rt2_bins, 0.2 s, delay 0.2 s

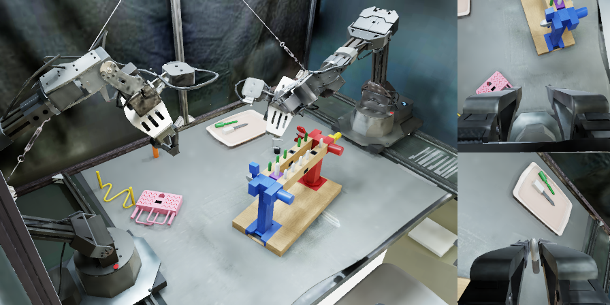R 69 -54 199, 71 -18 -68, 38 -71 59, 8. L -11 295 304, -3 -46 -89, -100 9 -1, 29. Camera -573 586 755, 63 -49 -60, -62 -79 0

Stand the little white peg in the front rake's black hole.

0 112 130 138 146 106 127 255 128 128 128 128 128 128 138
